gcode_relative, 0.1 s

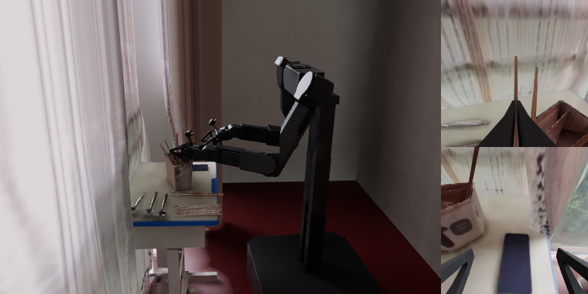R 444 -230 145, 92 1 -38, 2 -100 1, 99. L 605 0 192, 95 -30 -3, -30 -95 -1, 3. Camera 549 1788 861, -9 -93 -34, -100 10 0

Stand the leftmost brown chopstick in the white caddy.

T1 G91 G1 X0.0 Y0.0 Z0.0 A0.0 B0.0 C0.0 S99.1
T2 G91 G1 X-0.1 Y0.3 Z0.3 A0.0 B0.0 C0.0 S0.0
